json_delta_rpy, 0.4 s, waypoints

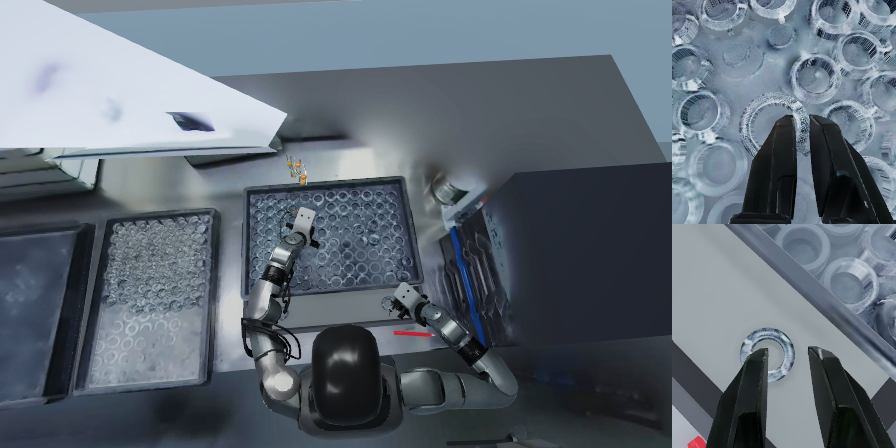R 217 -162 64, 43 45 -78, 72 -70 0, 22. L 449 87 80, 62 -29 -73, -41 -91 2, 8. Camera 73 33 1053, 37 -2 -93, -5 -100 1

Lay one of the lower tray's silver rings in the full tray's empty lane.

{"right": {"position": {"x": 1.6, "y": 0.2, "z": -4.4}, "rotation": {"roll": 0.0, "pitch": 0.0, "yaw": -0.2}, "grip": 0.27}, "left": {"position": {"x": 6.6, "y": -2.1, "z": 6.1}, "rotation": {"roll": 0.0, "pitch": -1.5, "yaw": -0.1}, "grip": 0.00}}
